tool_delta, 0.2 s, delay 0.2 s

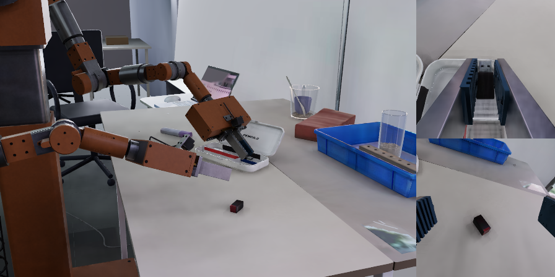R 9 313 770, 89 36 27, 37 -27 -89, 88. L 93 355 1002, 56 64 -52, -68 0 -73, 14. Camera 401, 0 30 95, 100 0 0

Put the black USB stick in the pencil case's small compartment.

R498502502 L497500507500499500486
